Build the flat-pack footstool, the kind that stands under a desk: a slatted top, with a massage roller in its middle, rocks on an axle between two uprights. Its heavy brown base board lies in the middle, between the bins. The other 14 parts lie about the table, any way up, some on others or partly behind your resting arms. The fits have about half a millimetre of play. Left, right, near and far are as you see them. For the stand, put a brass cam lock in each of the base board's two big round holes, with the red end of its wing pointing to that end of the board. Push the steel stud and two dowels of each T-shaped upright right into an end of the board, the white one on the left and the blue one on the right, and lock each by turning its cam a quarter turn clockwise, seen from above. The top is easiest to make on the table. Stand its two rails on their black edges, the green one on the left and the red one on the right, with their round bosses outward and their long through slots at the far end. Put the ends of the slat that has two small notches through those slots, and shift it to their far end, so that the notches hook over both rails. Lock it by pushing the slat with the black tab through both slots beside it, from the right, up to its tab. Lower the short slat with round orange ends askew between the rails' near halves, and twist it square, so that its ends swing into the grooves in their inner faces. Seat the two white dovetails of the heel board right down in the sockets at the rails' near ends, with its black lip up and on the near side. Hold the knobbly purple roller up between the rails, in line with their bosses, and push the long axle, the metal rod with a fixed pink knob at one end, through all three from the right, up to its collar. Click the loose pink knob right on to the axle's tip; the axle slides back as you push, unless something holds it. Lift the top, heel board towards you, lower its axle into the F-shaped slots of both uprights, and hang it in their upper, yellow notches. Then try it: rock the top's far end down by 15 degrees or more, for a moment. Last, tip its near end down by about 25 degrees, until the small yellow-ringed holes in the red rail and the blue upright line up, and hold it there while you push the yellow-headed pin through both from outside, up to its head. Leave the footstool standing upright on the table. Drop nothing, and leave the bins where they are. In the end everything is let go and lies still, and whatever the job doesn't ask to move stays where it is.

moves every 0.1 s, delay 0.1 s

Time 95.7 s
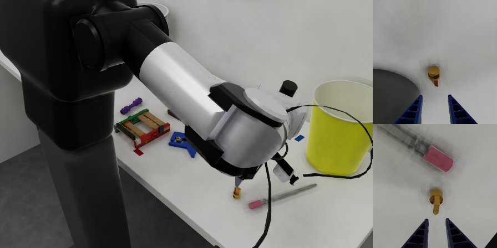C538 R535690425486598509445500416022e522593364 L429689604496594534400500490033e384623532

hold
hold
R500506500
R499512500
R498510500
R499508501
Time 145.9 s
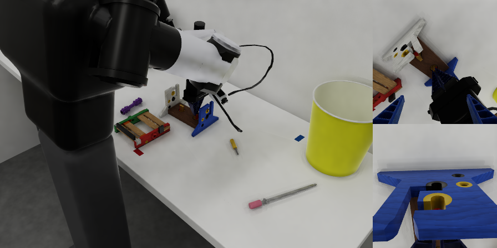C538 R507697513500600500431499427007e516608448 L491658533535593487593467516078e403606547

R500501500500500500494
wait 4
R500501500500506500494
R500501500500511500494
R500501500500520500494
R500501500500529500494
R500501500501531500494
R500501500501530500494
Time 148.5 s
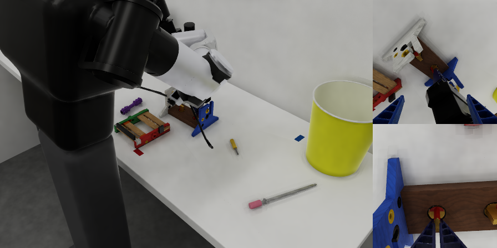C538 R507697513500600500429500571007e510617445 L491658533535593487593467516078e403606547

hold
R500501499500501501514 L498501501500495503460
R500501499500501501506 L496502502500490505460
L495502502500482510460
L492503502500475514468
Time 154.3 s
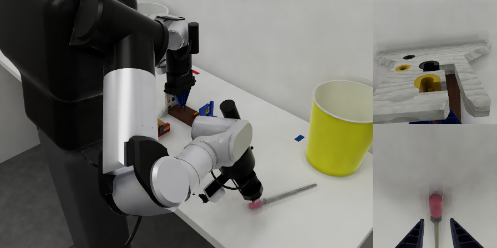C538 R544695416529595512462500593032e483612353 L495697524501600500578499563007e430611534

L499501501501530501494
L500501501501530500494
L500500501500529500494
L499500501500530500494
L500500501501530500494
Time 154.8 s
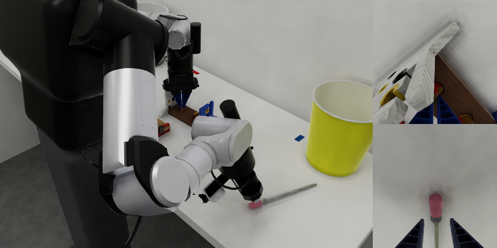C538 R544695416529595512462500593032e483612353 L495697524501600499599499510007e432608534

L500501501501530500494e505500496
L500501501501530500494e505501496
L500500501501529500494
L500500501501525501494
L501500501500521501494
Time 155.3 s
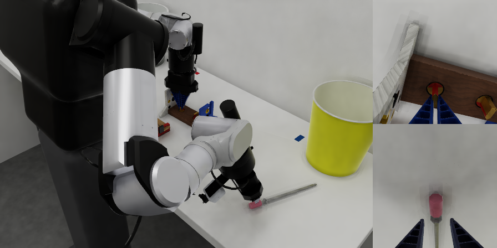C538 R544695416529595512462500593032e483612353 L495697524501600500589499455007e434607534

L501500501500518500494
L501500501501517499494
L501500501501512499494
L501500501500507500494
L501500501500504500494
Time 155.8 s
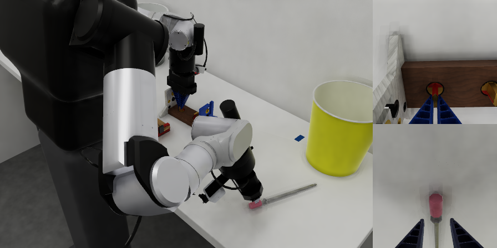C538 R544695416529595512462500593032e483612353 L494697524500600500572499431007e435606534

hold
hold
hold
L501500500501500500514
L501500500501500500506
hold
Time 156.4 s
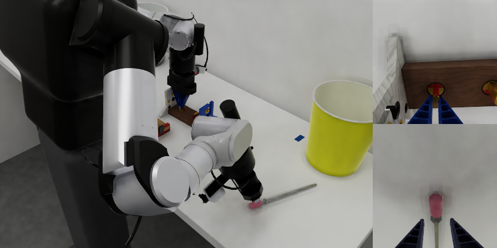C538 R544695416529595512462500593032e483612353 L494697524500600500571500430012e435605534

hold
hold
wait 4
L500489500
L500478500
L502465501
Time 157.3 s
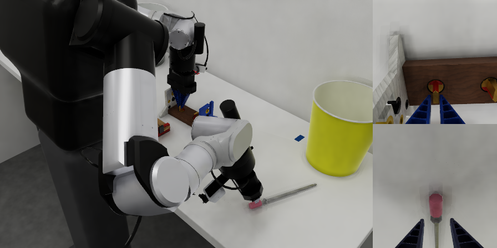C538 R544695416529595512462500593032e483612353 L494694524500600501571501430012e435604535

L501458500
L493457501502500498500
L484460501504499496500
L462478502508499492514
L444494504512498489514
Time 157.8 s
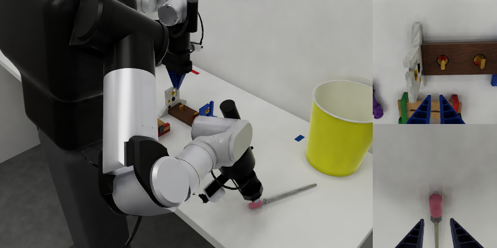C538 R544695416529595512462500593032e483612353 L491676525502600504573501431012e430596542

L432511501512498490508
L435518499512498490500
L435526498511498491500e437518498
L437530498510498491500e436521491
L447531496507498493500
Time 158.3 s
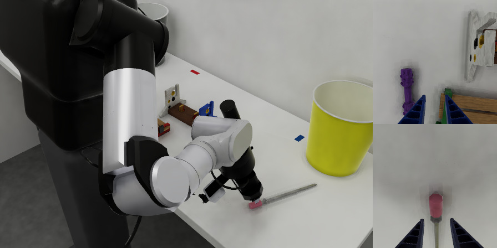C538 R544695416529595512462500593032e483612353 L459681531525591532578501437026e396600550

L459530495505499496500
L474522498503499498500
L481515498501499500500
L491506500
L495503499
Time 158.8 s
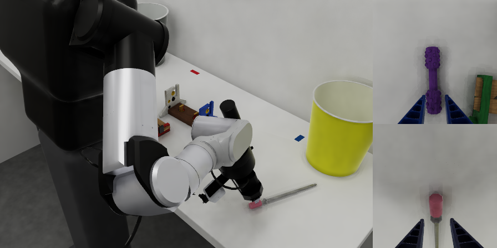C538 R544695416529595512462500593032e483612353 L445691530531586540579500439026e381605546

L498501500
L498501500
hold
L498501500
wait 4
L503508504
L505514507500499500500
L504510505
L504508503
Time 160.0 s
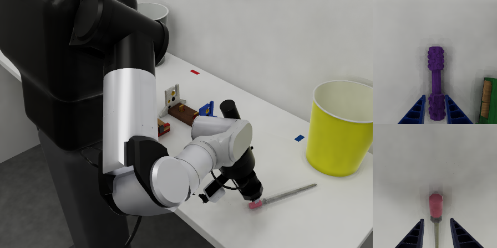C538 R544695416529595512462500593032e483612353 L445695532530587540580500440026e381606545

L504509503
L504509504
L504507503
L503506502
L502504502
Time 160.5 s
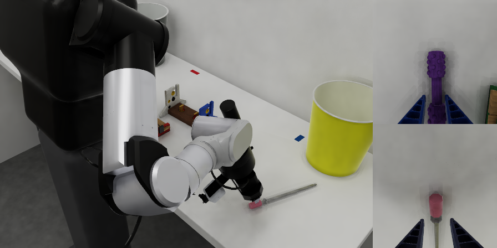C538 R544695416529595512462500593032e483612353 L447699534530587540580500440026e382607545

L503504502
L503505501
L503505501
L503503501
L502501500500500500474
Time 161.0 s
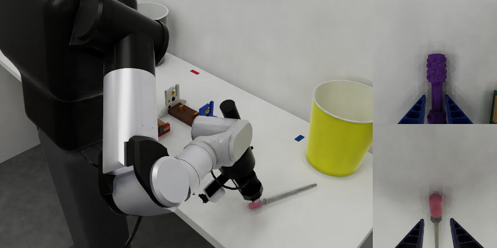C538 R544695416529595512462500593032e483612353 L447702535530587540580500440026e382608544

L502500500500500499474
L502500500500500499488
L501500500500500500488
L500500500500500500488
hold
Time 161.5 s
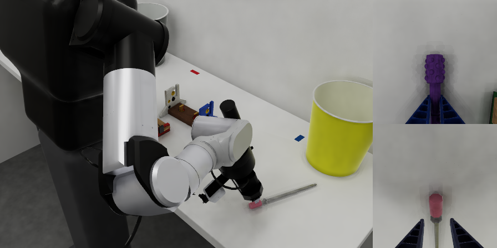C538 R544695416529595512462500593032e483612353 L448702535531586540580499440012e383608545

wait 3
L500489499
L501479499500501501490
L508472488497518505490
L513470476494534509490
L515476473494539507490
L515483473495540504490e504475510
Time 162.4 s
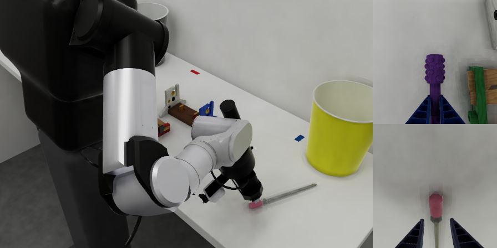C538 R544695416529595512462500593032e483612353 L450692528532592524556502417013e384598550

L512489473496540502490e502481506
L514492473495539500490
L512496475496539497490
L513497477496539494490
L511502475496538492490
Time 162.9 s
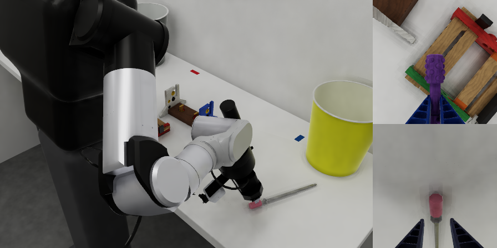C538 R544695416529595512462500593032e483612353 L456687514537593492489496401012e387588554

L512506476497537489490e512498502
L508511479498530490490e512504500
L508512485498523490490
L505510490498515493490
L503508496500508496490
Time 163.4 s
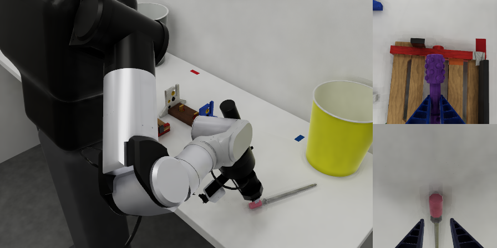C538 R544695416529595512462500593032e483612353 L461691500539584461431499428012e394586554

L501504497500504498490e500505499
Le497504499
hold
hold
hold
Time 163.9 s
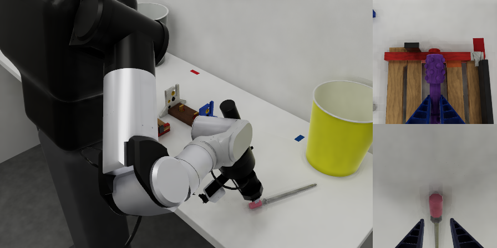C538 R544695416529595512462500593032e483612353 L461693499539583459427500432012e395588554

L500503501
L500507501
L499506501
L497505501
L497505501502500502490
L498506500503500504490e497511497
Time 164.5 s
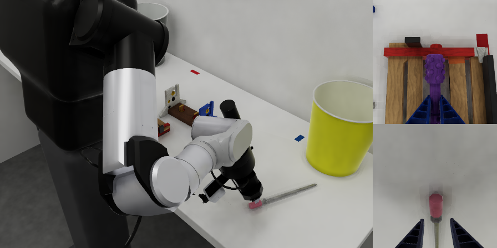C538 R544695416529595512462500593032e483612353 L461695501538583460427501431012e395589554

L501506498502501503490e498512497
L501506498
L501505499501500501490
L501505499
L501505499
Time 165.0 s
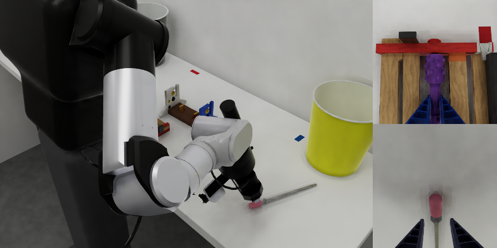C538 R544695416529595512462500593032e483612353 L460699501535586463427500432012e395593553

L501506499501500500490
L501504499
hold
hold
hold
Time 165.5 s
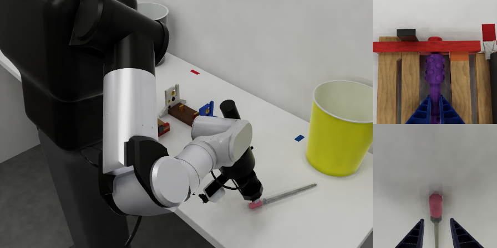C538 R544695416529595512462500593032e483613353 L461700501534587464427500432012e396595552

hold
R502507501
R504512501
R503510501
R503508501
R503508502
R502507502
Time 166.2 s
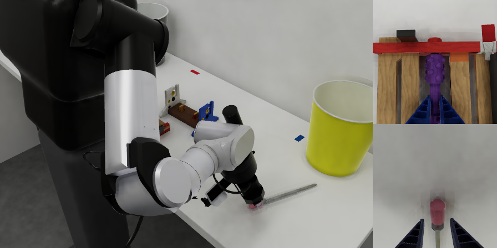C538 R546699416529595512462500593032e483614354 L461700501534586463427500432012e396595552

R502506502
R501505501
R501506501
R502506502
R502505502
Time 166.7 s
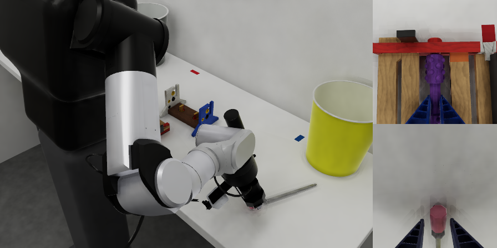C538 R546702416529595512462500593032e484616355 L461700500534586463427500432012e396595552

R501503501500500500475
R500502501500500500475
R500501501500500500487
R499501501500500500491
R499500501500500500491
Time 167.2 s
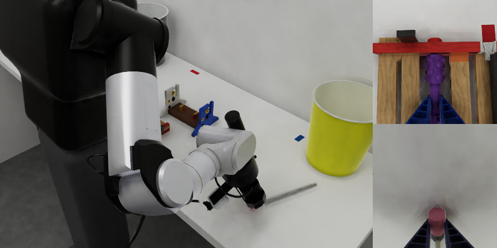C538 R547703416529595512462500593018e484616356 L461700500535586463427500432013e396595552

R499500501500500500491
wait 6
R499490500
R499479501500498500490
R489467511497480502490
R477461520493462505490
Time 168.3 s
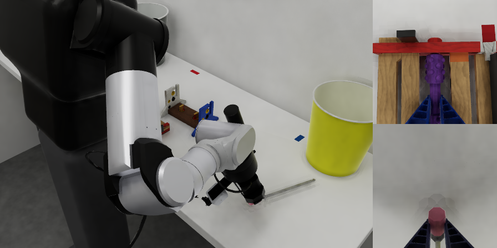C538 R545697418526596513456500590018e486613355 L461700500535586463427500432013e396595552

R473470525494456504490
R472482527496456504490e532480502
R470492526498457504490e527488507
R473496527501457503490
R471502525502456503490
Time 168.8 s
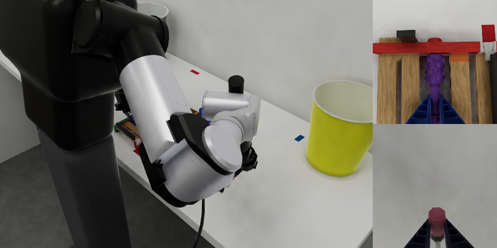C538 R529687431505598518405499530018e504601354 L461700500535586463427500432013e396595552

R472505525504457503490
R472512525506457502490
R473519525508457501490
R477524521507466502490
R483526517506474501490e501524520
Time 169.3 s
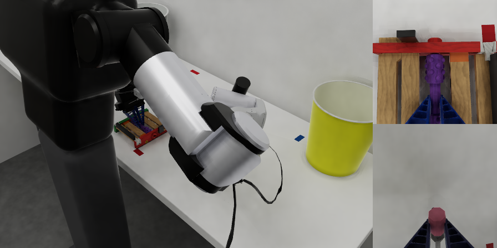C538 R513693444483596524413497451018e515603363 L461700500535586463427500432013e396595552

R490520510505484500490e497518513
R493513506503491501490
R499506503501496500490
R501501502
R502500500
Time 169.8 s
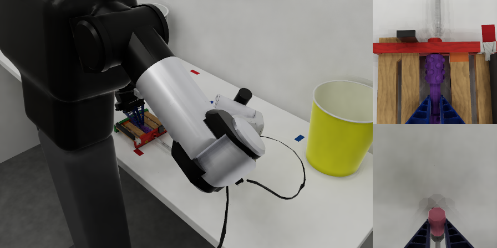C538 R508700448476594525427500432018e516610369 L461700500535586463427500432013e396595552

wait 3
R499500503
R496500505500501500490
R496500505
R496500504
R496500504
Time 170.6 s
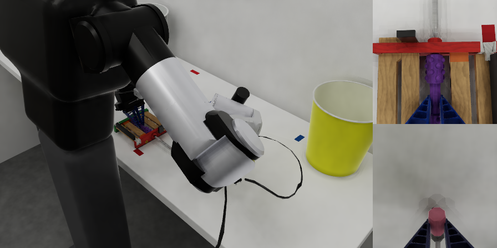C538 R507700450477594525426500433018e515611369 L461700500535586463427500432013e396595552

R495500504
R496499505
R495499505
R495499505
R497500503
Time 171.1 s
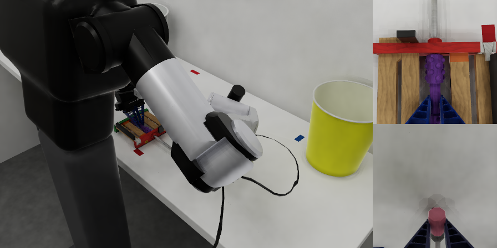C538 R505700452477594525426500433018e515612371 L461700500535586463427500432013e396595552

hold
hold
hold
R495500505
R491500509
R485499517
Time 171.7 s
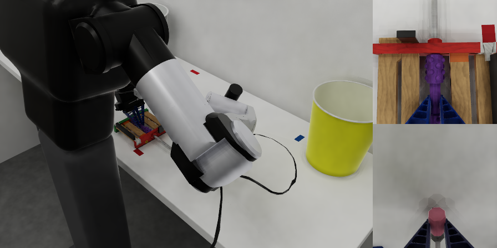C538 R504701453477594525426500433018e515614372 L461700500535586463427500432013e396595552

R481499521
R477498524
R477499524
R477499525
R477499524
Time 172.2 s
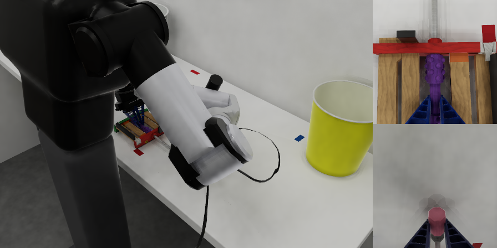C538 R495701463478595523426500433018e512621379 L461700500535586463427500432013e396595552

R471496530503500502490
R464495536505499504490
R461495539505498505490
R500500500500500500490 L499504502
R500500500500500500490 L502502497
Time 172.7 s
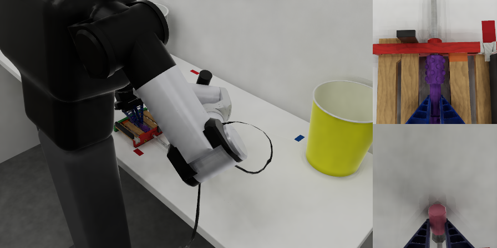C538 R492701466479595522426499433018e511624384 L459700502534587464427500432013e395594552

R511511497496503496490 L507501493
R491501510 L503503497
L503500495e503502499
L503500494e503503499
L502500495
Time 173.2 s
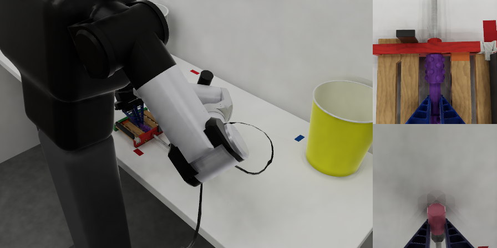C538 R493702465481596520425499434018e512624384 L460700502534587465427501432013e395594552

L502500495
R501497500 L502500496
R501495500 L502499496
R500494500 L501499497
R500494501 L499499498
R500495501 L499499500
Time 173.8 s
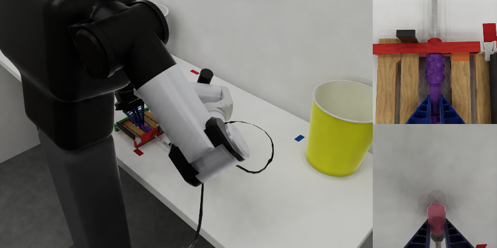C538 R493701465481596520425499434018e512623383 L461700501535587464427501432013e396594552

R501496501 L499500500
R502497501
R502498500
R502499500
R502499501
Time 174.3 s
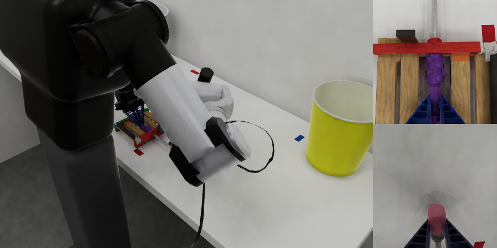C538 R493700465481596520425499434018e512623383 L461700501535586463427501432013e396594552

R502499501
hold
R502499501
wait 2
R498500504
R494500508 L500501501
R491500510
R489500511 L502499499
R491499509 L503498498
R491498509 L504498497
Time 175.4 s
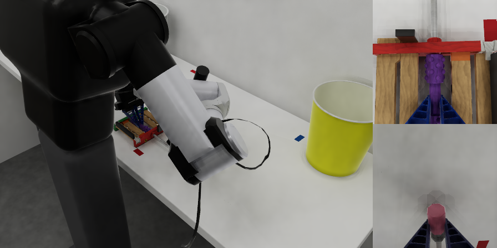C538 R492700468482596520424499434018e512625386 L460701502534587464427500431013e396594552

R492500507 L503498497
R492500507 L503498497
R494500504 L502499498
R495500503 L502499499
R494500504 L502499499
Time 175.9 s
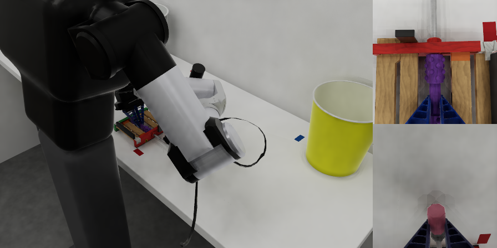C538 R489700470481596520424499434018e511626388 L460701501534587464427500432013e396594552

R493500505
R494500505
R496501503
R497501501
R498500500
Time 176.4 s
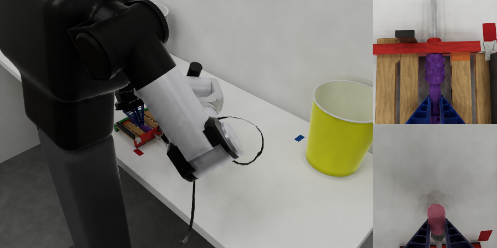C538 R487700472481596521425499434018e510627390 L461700501534587464427500432013e396594552

R498500500
R498500500
R498500500
R498500501
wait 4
R498501501 L500501501
R497502502
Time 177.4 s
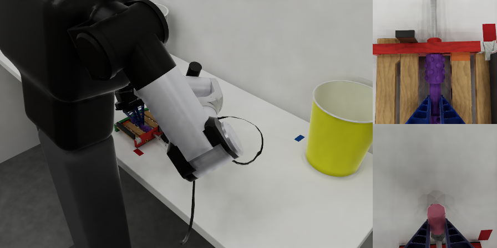C538 R487700472481596521425499434018e510627390 L461700501534586463427500432013e396594552

R496501504
R495501505
R494500505
R495500505
R495500505
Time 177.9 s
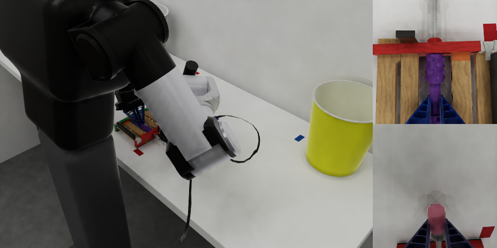C538 R485700475481596521425499434018e509629392 L461700501535586464427500432013e396594552

R495500504
R496501504
R496501504
R497500503
hold
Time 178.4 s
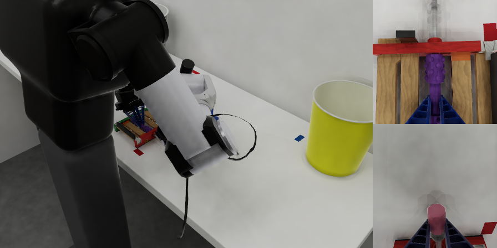C538 R483700477481596521425499434018e508630395 L461700501535586464427500432013e396594552

hold
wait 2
R495500505
R491500509
R493499507
R495500506
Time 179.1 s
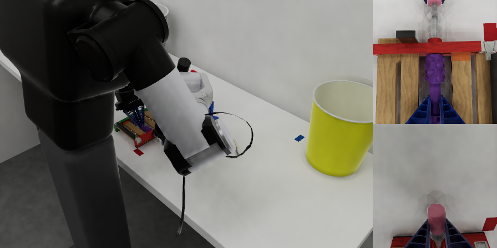C538 R481700479481596520425499434018e507631397 L461700501535586464427500432013e396594552

R493500507
R493499507
R496499505
R495499505
R495499506
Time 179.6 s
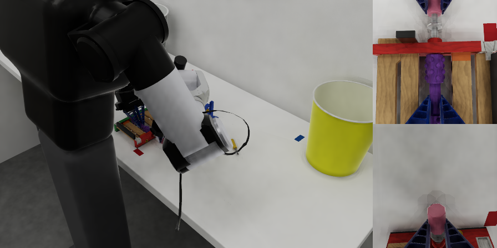C538 R478700482481596520425499434018e506632400 L461700501535586464427500432013e396594552

R494499506
R494499506
R496499504
R498499502
hold
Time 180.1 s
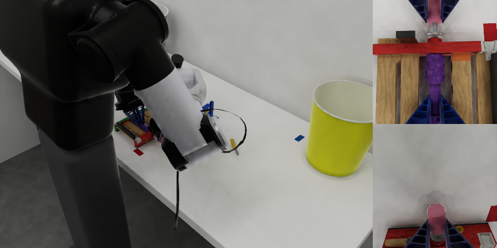C538 R477700484481596520425499434018e505633402 L461700501535586464427500432013e396594552

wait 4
R497499503
R496499505
R496499504
R498499503
R498499503
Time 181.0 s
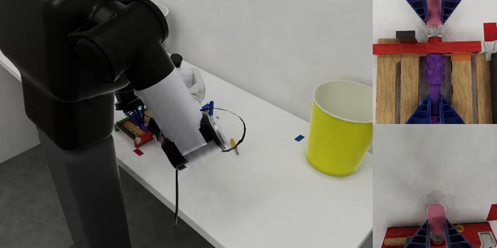C538 R476700484482596520425499434018e505633403 L461701501534587464427500432013e396594552

R498499503
R498499502
R498499502
R498498502
R498498502
R498499502
R498499502
R498499502
R498499502
R498499502
R498499502
R499499502 L500500499500500500514
R500499501 L500500500500500500505
hold
R503501497
R505502496 L496491505
R505502496 L492481509
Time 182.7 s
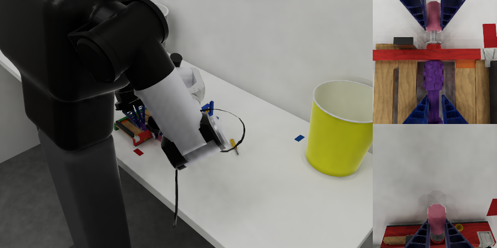C538 R475700485480596521425499434018e505633404 L461700501535586463427500432017e396593553

R504502497 L477479522499490511514
R504502497 L464480532498481521514
R504502497 L459487539501475526508
R504502497 L456494540502472529500e491486501
R503502497 L455498541504470528500e493494500
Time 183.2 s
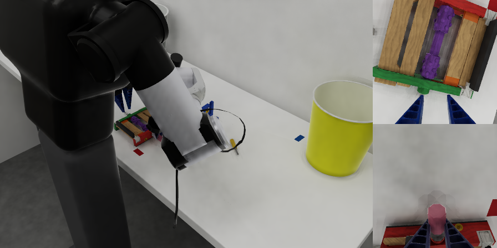C538 R475700485480596521425499434018e505633403 L444691515515594470455480413030e391581555

R502501498 L456500543507469527500
L454503542509469527500
L455505544511469526500
L462508535510475521500
L469509529510480517500
